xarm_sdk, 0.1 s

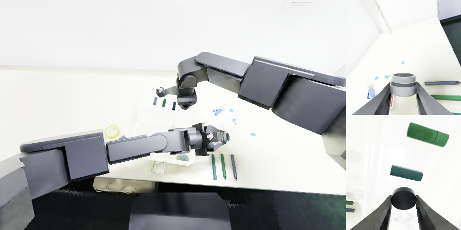R 580 -16 130, 0 0 -100, 99 11 0, 35. L 423 -134 154, 20 -93 -31, -94 -9 -34, 35. Base. Camera 219 25 645, 52 1 -86, 0 -100 -1
right.set_servo_cartesian([580.2, -16.0, 130.0, 179.9, 0.0, 96.2])
right.set_gripper_position(300)
left.set_servo_cartesian([422.7, -133.7, 153.6, -132.4, -62.9, -129.0])
left.set_gripper_position(296)
base.move(0.0, 0.0, 0.0)

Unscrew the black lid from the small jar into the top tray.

right.set_servo_cartesian([582.7, -15.8, 132.9, 179.6, 0.0, 96.2])
right.set_gripper_position(208)
left.set_servo_cartesian([422.4, -133.8, 153.4, -132.5, -62.9, -129.0])
left.set_gripper_position(191)
